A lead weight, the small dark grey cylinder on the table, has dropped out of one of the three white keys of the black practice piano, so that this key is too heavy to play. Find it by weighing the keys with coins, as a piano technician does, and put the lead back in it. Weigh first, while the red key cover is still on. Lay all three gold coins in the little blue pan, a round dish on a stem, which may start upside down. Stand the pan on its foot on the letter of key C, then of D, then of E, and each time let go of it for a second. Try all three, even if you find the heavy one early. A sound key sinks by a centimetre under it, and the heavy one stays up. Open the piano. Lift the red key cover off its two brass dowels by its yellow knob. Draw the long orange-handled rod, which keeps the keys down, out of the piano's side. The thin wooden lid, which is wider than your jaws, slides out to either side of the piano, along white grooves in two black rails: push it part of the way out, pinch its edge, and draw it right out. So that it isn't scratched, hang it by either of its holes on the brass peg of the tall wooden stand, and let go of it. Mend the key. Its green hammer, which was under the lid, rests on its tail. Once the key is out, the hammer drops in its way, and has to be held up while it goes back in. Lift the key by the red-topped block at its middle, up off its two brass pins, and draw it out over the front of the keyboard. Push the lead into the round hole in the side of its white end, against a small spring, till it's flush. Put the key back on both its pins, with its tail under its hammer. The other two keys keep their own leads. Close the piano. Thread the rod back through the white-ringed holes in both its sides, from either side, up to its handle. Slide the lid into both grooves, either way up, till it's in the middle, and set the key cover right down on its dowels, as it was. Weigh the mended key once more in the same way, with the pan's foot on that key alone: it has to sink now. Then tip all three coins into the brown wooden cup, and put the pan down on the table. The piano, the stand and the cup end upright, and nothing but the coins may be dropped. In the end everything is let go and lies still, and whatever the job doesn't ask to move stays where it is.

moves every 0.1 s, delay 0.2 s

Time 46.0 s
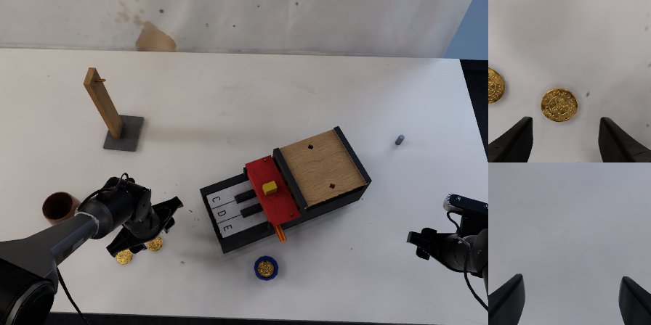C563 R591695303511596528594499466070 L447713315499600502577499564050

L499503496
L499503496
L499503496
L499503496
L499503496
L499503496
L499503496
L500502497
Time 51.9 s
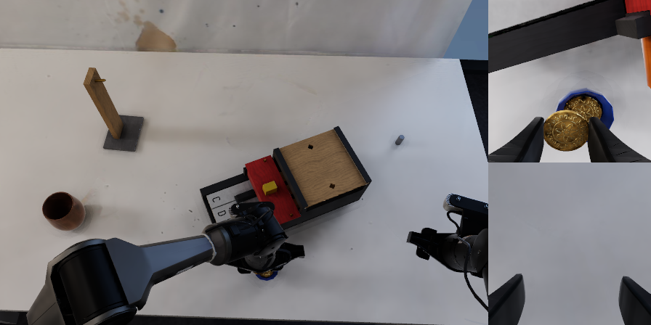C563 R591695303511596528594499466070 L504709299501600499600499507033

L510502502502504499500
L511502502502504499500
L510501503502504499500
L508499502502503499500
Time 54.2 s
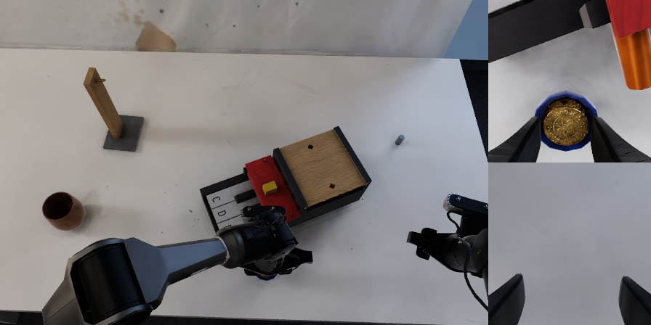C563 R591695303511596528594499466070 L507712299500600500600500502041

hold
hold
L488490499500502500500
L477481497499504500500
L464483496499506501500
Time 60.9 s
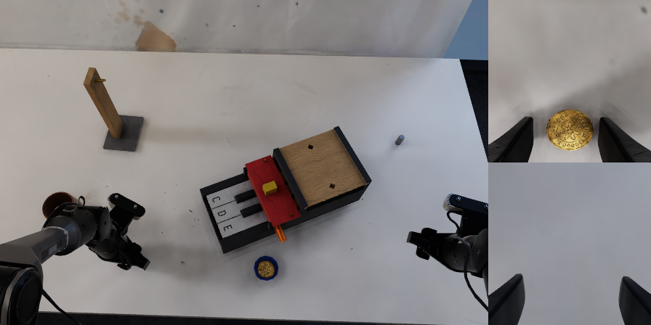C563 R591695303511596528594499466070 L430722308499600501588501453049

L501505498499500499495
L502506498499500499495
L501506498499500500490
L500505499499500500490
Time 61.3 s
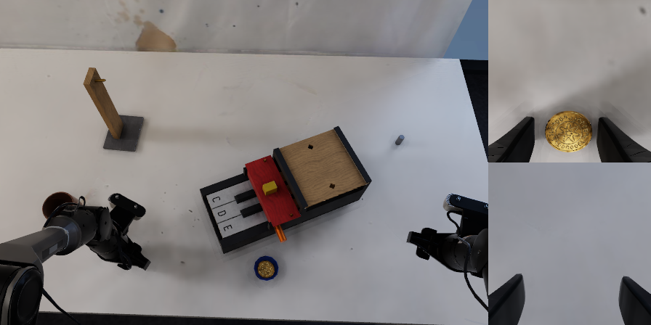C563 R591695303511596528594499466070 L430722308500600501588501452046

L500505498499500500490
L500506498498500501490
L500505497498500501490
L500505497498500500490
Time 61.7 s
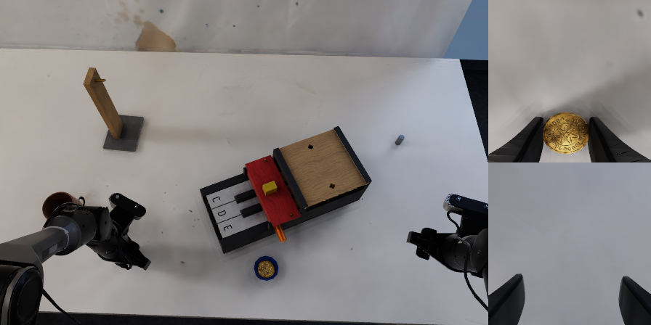C563 R591695303511596528594499466070 L431723308500600502588501452033

L500505497498501500495
L500505497498501501495
L505490497498500501495
L509475497498500500505
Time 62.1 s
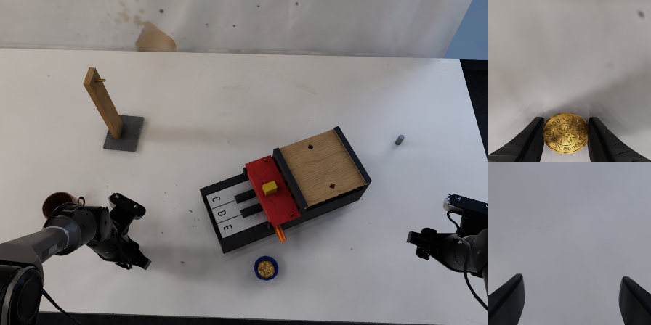C563 R591695303511596528594499466070 L431723308500600502588501453033

L523475495498499500500
L533481495497498500500
L540488495497496500500
L530492497498496501500
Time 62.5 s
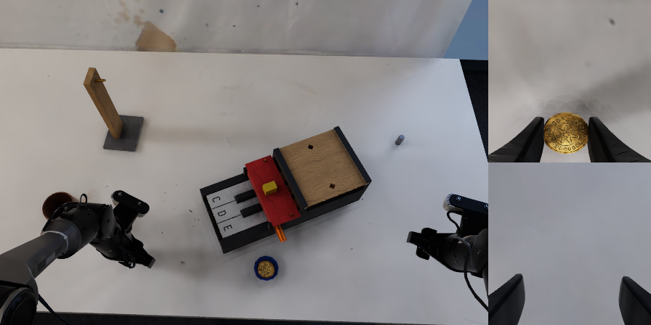C563 R591695303511596528594499466070 L436717307501600501589499454033

L531492497499496501500
L535492496499496501500
L541492495498496501500
L531494496498497501500
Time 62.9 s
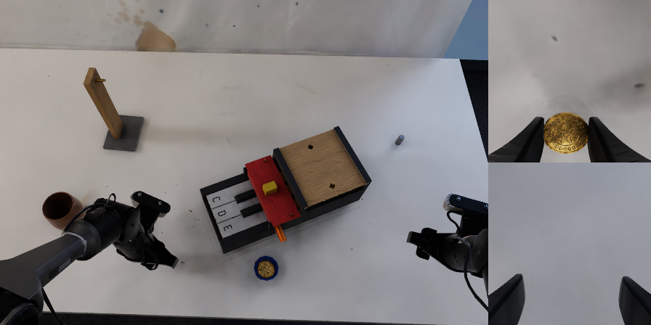C563 R591695303511596528594499466070 L447715305502600499591498458033

L530496495498497501500
L533496493498496502500
L540495492498495502500
L531496494498496502500
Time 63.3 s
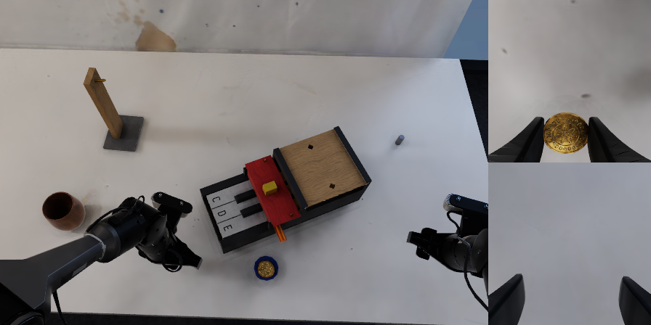C563 R591695303511596528594499466070 L459712304503600499592497462033

L530496495499497502500
L533496494499497502500
L540495493499496502500
L531497495499496502500
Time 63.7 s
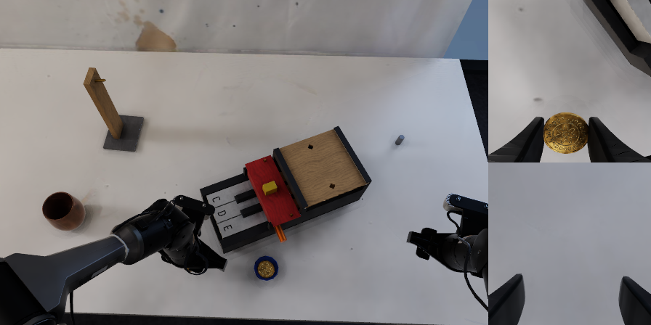C563 R591695303511596528594499466070 L470711301503600498594497467033

L531497496500496502500
L533497497500496502500
L540496497500496502500
L530498498500497502500
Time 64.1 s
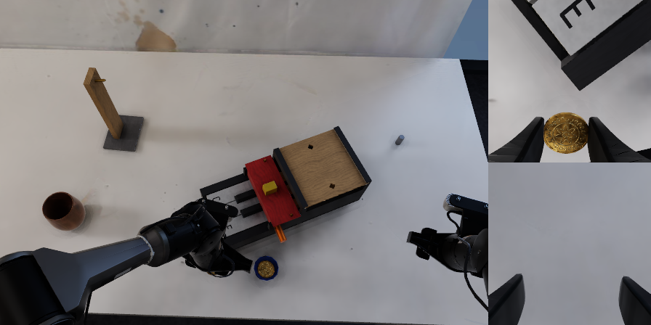C563 R591695303511596528594499466070 L482709299503600498596496471033

L530499500500497503500
L530500501501497503500
L531501502501497503500
L527501502501498502500
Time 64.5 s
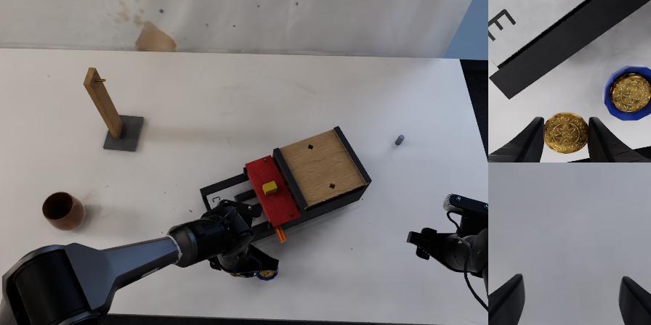C563 R591695303511596528594499466070 L494708299504600498597496476033

L520501502501498502500
L515504501
L511507501
L509508501501500503500
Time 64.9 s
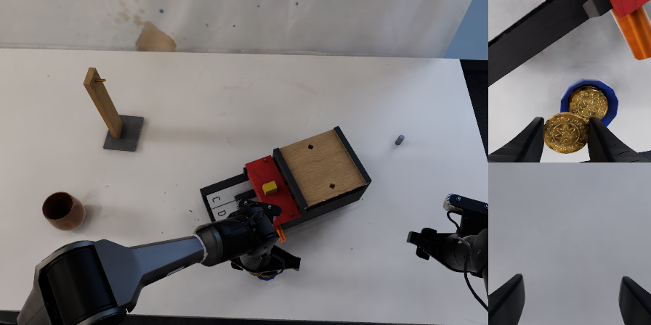C563 R591695303511596528594499466070 L503708299504600499598496479033

L508508501
L508507502
L508506502501500502500
L508506502
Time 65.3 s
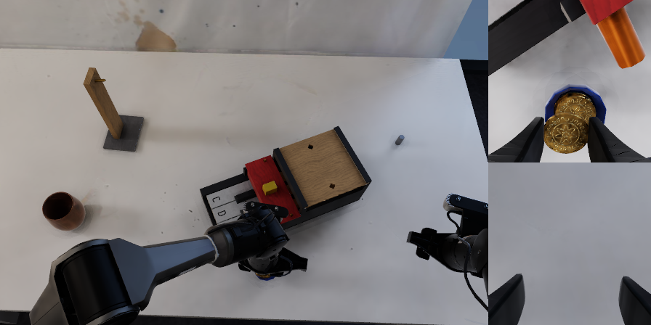C563 R591695303511596528594499466070 L506710299503600499598497480033

L507505501
L504504501
L502502501
L501502501
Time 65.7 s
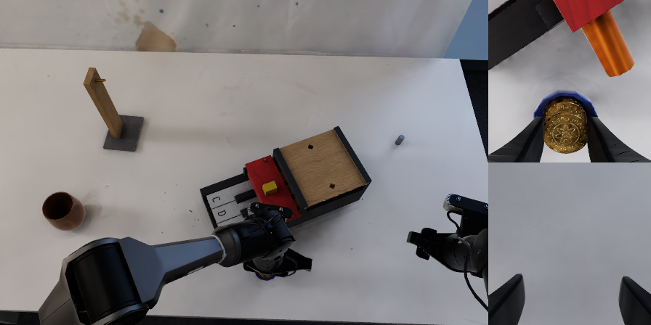C563 R591695303511596528594499466070 L508711299502600499598498481033

L501502501
L501501501
L501502501
L501502501
L501502501
L501501501
L502501501
L501501501
hold
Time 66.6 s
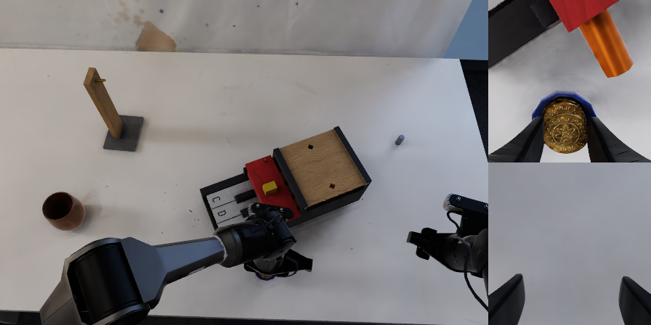C563 R591695303511596528594499466070 L508712299502600499598498481033

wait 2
L499502501
L498502502501500502500
L498501501
hold
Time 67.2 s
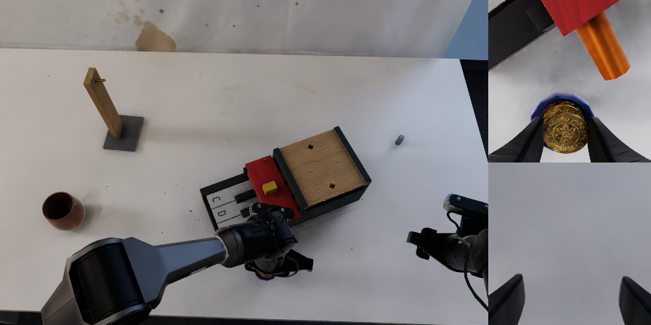C563 R591695303511596528594499466070 L508712299502600500598498481033

L499500500500500501514
L500500500500500501511
L500500500500500501506
hold
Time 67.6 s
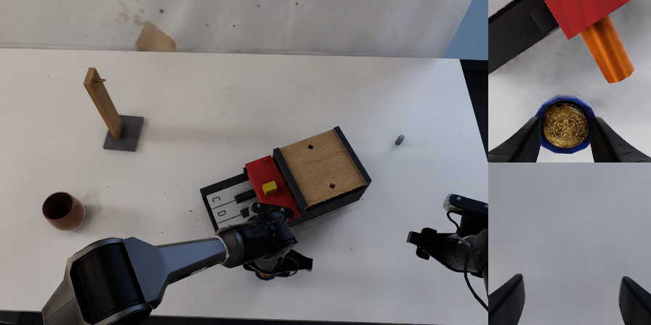C563 R591695303511596528594499466070 L508712300501600501598499481041

hold
hold
L499490499503502499515
L499479498506503498515
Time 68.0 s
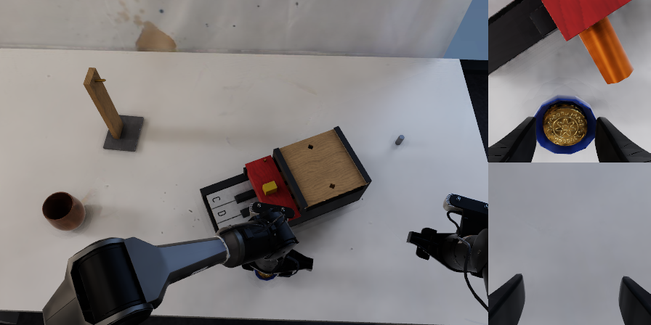C563 R591695303511596528594499466070 L508712300500600501598500481044

L499484499508504498519
L498493499509504498512
L498501499508504498506
L499502500505502498500
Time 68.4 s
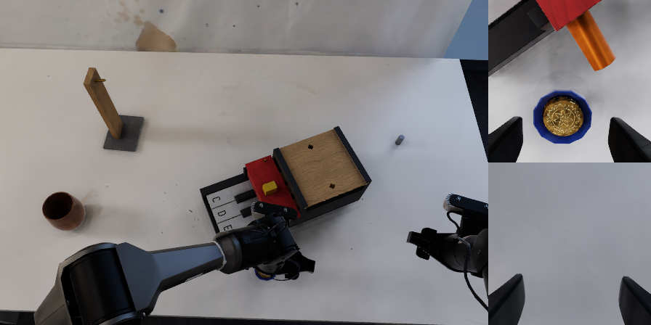C563 R591695303511596528594499466070 L508709299501600506597500478067

L502498501503501497500
L502496501502501497500
L502496501502501497500
L502497501
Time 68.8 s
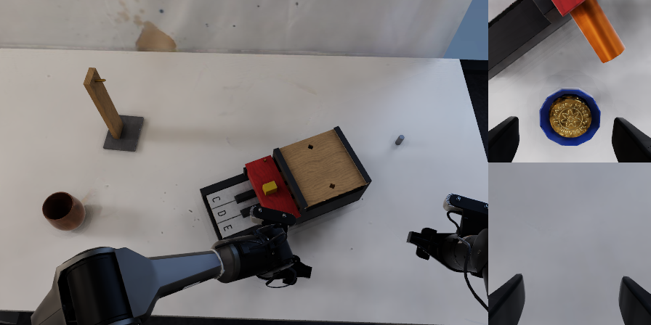C563 R591695303511596528594499466070 L507710299500599511597502475070

L501497501
L501497501
L501496500
L502496501
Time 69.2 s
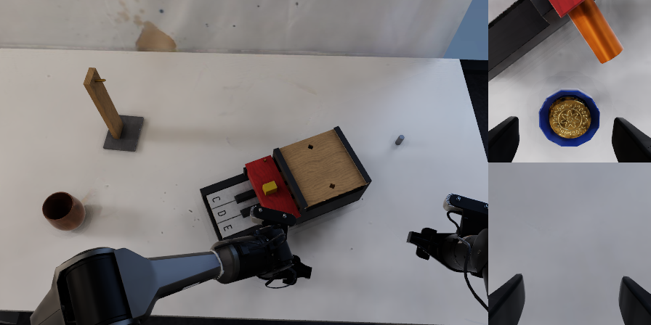C563 R591695303511596528594499466070 L507710299501599511597502475070

L502496501
L501497500
L501497500
L501496501
L502496501
L502496501
L503503501501500497500
L504510502501500496500
L504513502501500496500
L503515502
L501514501
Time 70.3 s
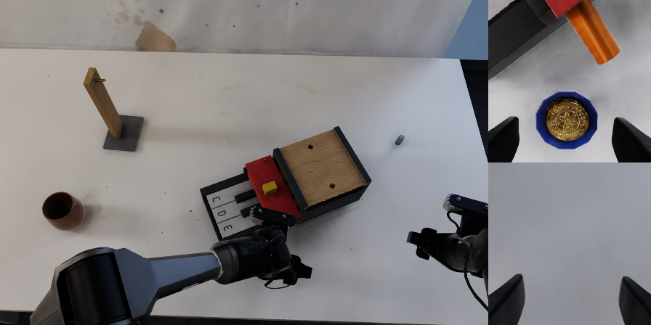C563 R591695303511596528594499466070 L508711299503599512597500475070

L500512501
L499509501
L499508501
L499506501
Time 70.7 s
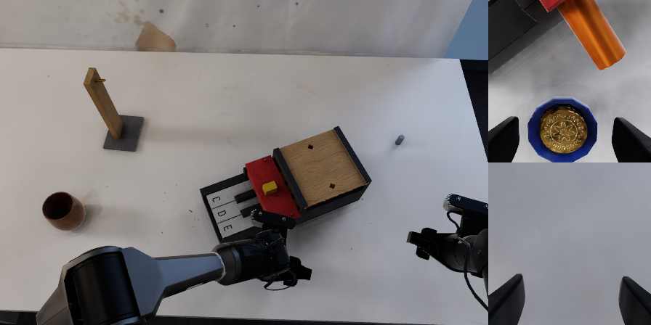C563 R591695303511596528594499466070 L508715299504599512597499475070

L499504501
L499503501500499500495
L499503501500499500495
L500503501500500500492
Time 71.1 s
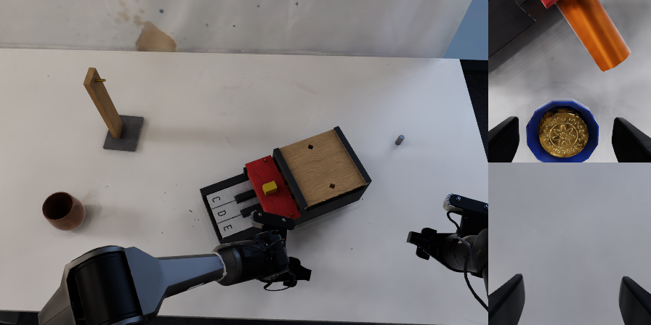C563 R591695303511596528594499466070 L508716299504599512597499475069

L500502501501500499492
L500501501501500499492
L500501501500500499492
L500501501500500499492
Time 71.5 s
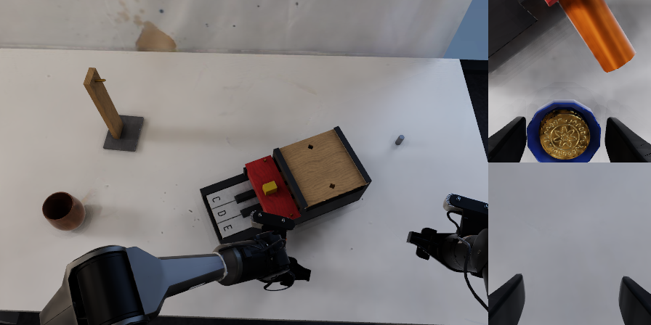C563 R591695303511596528594499466070 L508716299503599512597500475058

L500501500500500499492
L500501500500500499492
L500501500500500499492
L500501500500500499495
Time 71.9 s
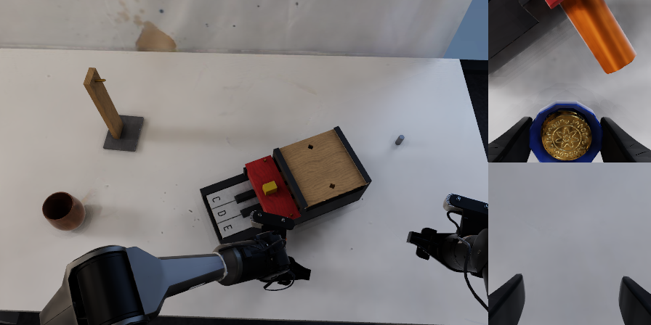C563 R591695303511596528594499466070 L508716299503599512597500475050

L500501500500500499506
L498484502500501499500
L496467504500502500500
L488452513500508500500
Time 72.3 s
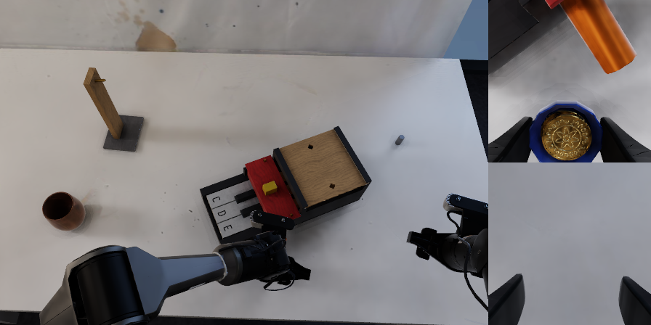C563 R591695303511596528594499466070 L508716299503599512597500475050

L481443522499513500500
L473449532499517500500
L469456538499518500500
L470471538499517500500
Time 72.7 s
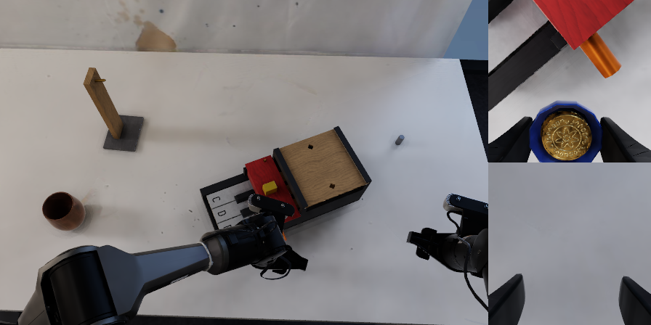C563 R591695303511596528594499466070 L504703305504599512594501466050

L472481537500515500500
L475488534500514499500
L476492533501513499500
L478495530501512498500
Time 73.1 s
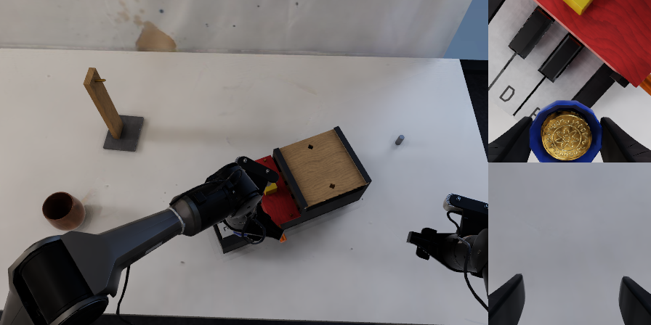C563 R591695303511596528594499466070 L494695318504599510587502450050

L481498526501510498500
L485500521501508498500
L492500515500505498500
L495501513500504498500
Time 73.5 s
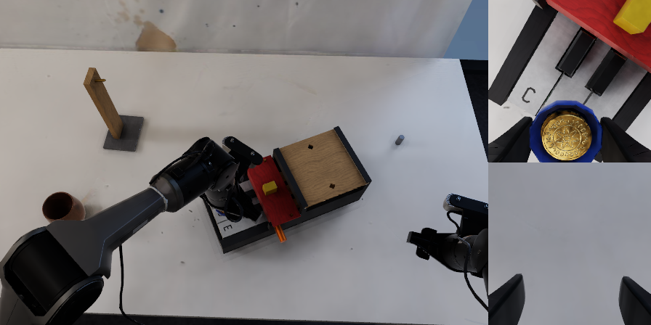C563 R591695303511596528594499466070 L486694327505599510580502439050

L496502512501504498500
L496502511501503498500
L497502511501503497500
L498502510501502497500
